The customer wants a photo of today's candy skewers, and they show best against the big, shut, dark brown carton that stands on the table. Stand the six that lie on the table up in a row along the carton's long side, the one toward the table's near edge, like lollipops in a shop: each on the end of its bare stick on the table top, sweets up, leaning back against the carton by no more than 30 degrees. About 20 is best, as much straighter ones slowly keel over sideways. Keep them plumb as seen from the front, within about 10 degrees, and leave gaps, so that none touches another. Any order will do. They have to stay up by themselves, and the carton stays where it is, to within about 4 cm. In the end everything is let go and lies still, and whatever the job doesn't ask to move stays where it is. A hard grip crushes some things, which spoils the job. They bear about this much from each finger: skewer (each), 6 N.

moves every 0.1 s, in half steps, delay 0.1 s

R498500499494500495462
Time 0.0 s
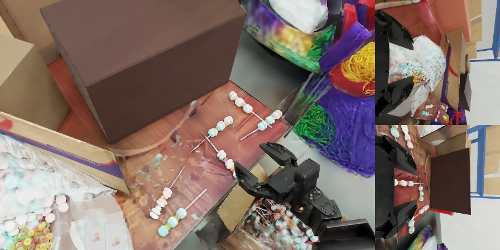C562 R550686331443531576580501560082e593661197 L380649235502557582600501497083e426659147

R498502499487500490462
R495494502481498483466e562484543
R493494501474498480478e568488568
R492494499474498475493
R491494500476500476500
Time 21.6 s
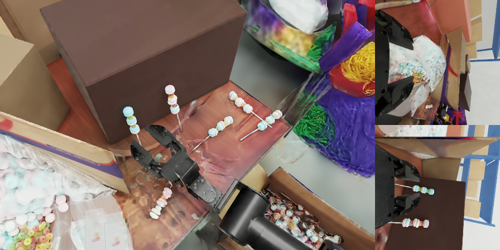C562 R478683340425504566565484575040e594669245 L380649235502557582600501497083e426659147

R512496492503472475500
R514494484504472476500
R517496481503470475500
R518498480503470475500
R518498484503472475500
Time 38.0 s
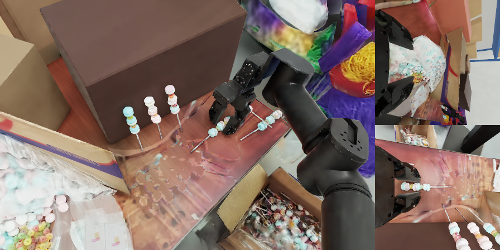C562 R538713360472593474432500573032e577633299 L380649235502557582600501497083e426659147

R502500501500502500494
hold
hold
hold
hold
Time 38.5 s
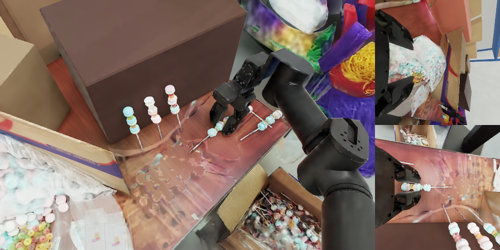C562 R538713360472593474432500573026e577633299 L380649235502557582600501497083e426659147

R502496501503498499500
R500492500504496500500
R494480504513486499500
R489470506523478497500
R481466507528474497500
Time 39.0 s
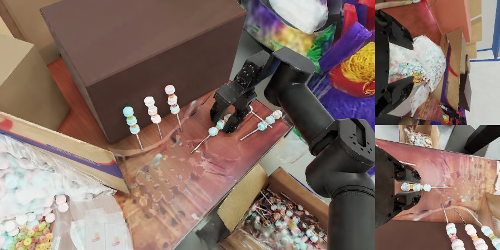C562 R538710361474594479428495569026e582633298 L380649235502557582600501497083e426659147

R475470506528472497500
R474470508528472497500
R474470508528474497500
R474470508528474495500
R474470508528472495500
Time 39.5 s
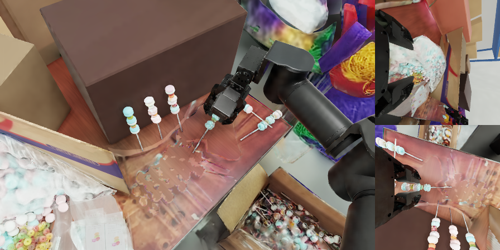C562 R533702364480598500414483548026e591630296 L380649235502557582600501497083e426659147

R473470507528472497500
R474468508528474497500
R474468508528472497500
R474468510528472497500
R475468511528474497500
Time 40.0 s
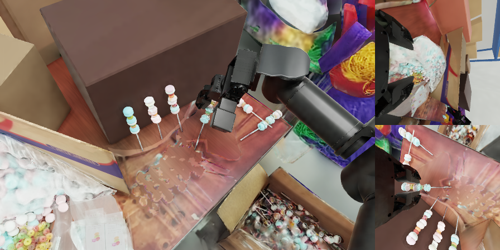C562 R528695367481596520405477520026e595627294 L380649235502557582600501497083e426659147

R474470508529474498500
R474470510529474498500
R473472507528474497500
R474472508528474497500
R474472508528474497500
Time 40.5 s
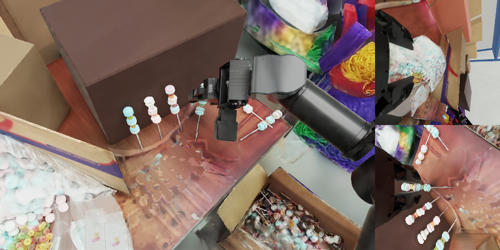C562 R522688370476589540403478492026e599625293 L380649235502557582600501497083e426659147

R474476508528474497500
R475478506528472497500
R479482508526474496500
R481486509526474496500
R483498508526474496500
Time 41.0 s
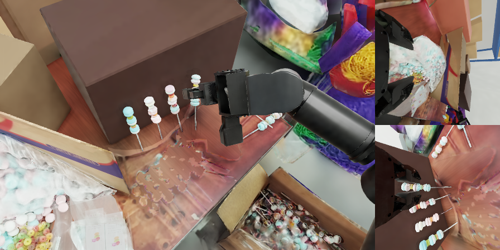C562 R516682374467577555408487464026e602623291 L380649235502557582600501497083e426659147

R489508504524478495500
R491510500516484498500
R492512499513486499500
R495512502516486498500
R495512496510490498500
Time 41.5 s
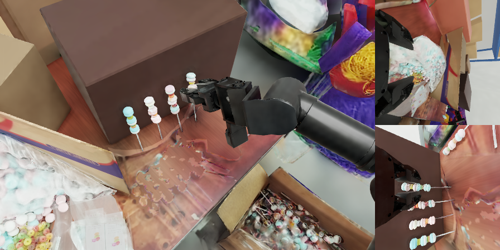C562 R514682377459566563415497447026e605624288 L380649235502557582600501497083e426659147

R497510497
R496506500
R498506499
R496504498
R496502498
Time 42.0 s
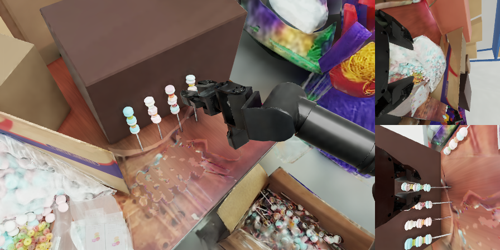C562 R514684377458565563417499445026e606624287 L380649235502557582600501497083e426659147

R496500498
R496500498
R496500498
R496500498
R496500498
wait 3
R498500499500500500509
R498500499500500500509
R500500500500500500507
hold
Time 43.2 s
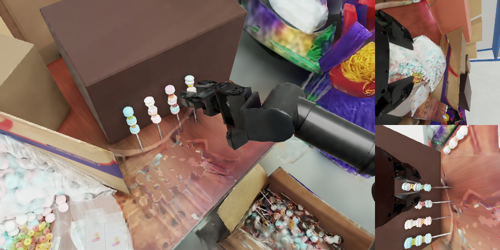C562 R513684377457565563417499445032e606624287 L380649235502557582600501497083e426659147

hold
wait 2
R509500491500500500507
R515500481500500500507
R527502464493504501505
R531502450485508504500
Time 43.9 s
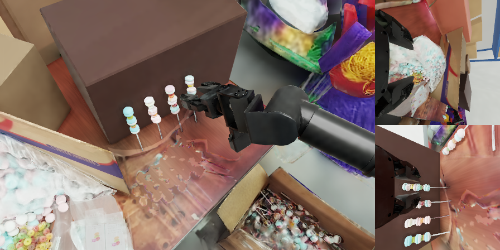C562 R515684374458566563416498445039e609623285 L380649235502557582600501497083e426659147

R546498457479512508500
R557496466476516509500
R569496483477518507500
R570496490480516506500
R561498497485512504500
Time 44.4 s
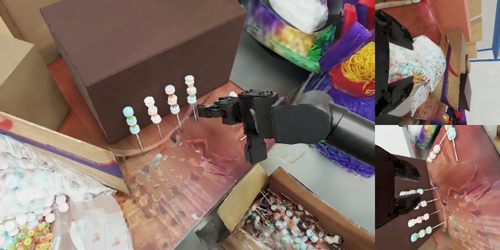C562 R528685364460575553411482458040e616616279 L380649235502557582600501497083e426659147

R549498498483514503500
R544500494478518505500
R531494503469548525500
R514494508462580545500
R509502504461588548500
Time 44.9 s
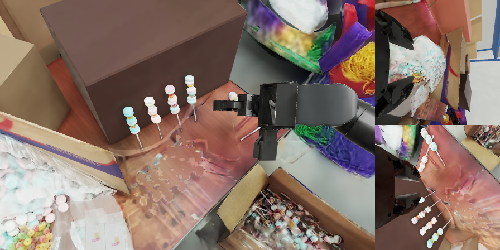C562 R538684363462580546408460492040e620612276 L380649235502557582600501497083e426659147

R506508496459586547500
R504506495459584547500
R501504494461584548500
R501498498461586548500
R498496499461586548500e490530508
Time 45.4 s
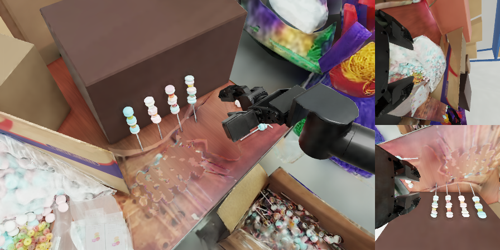C562 R539685363462581546463442572040e621613274 L380649235502557582600501497083e426659147

R495494502463586549500e484542512
R497492503463586549500
R515496515472558529500
R533504528479530513500
R550520531481522507500
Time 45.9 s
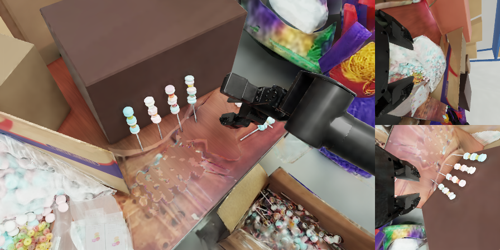C562 R540686363464582543537470588040e617621277 L380649235502557582600501497083e426659147

R555526533482520505500
R549522528485516504500
R549524528488518503500
R553528528485518504500
R548526526485516504500
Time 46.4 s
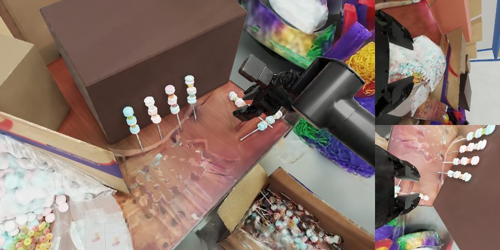C562 R553692370466587536552485584040e614623279 L380649235502557582600501497083e426659147

R541520525488514501500
R533516519490512502500
R530514516490512502500
R525512513493510501500
R517510512496508500500
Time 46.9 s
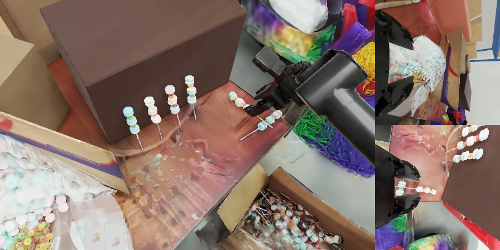C562 R562697375468590531561494579040e611625282 L380649235502557582600501497083e426659147

R514508508496506500500
R512506508495506502500
R512506508495506502500
R512506508496506500500
R512506508496506500500
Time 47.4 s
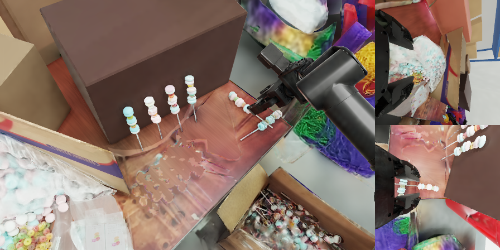C562 R566699377469591528565498576040e608626284 L380649235502557582600501497083e426659147

R508502506
R504500502
hold
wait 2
R490504507500504500500
R482510512500506500500
